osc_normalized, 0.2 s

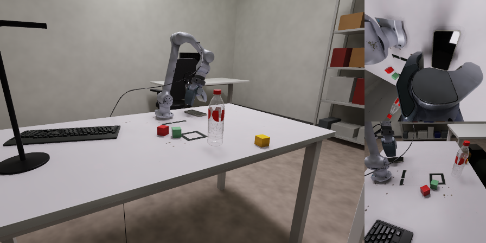R 32 173 72, 4 -40 -92, -10 91 -40, 101. Camera 1114 -517 334, -83 48 -28, 50 87 0

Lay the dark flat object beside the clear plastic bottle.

[-0.003, 0.008, -0.056, 0.000, 0.000, 0.000, -1.00]
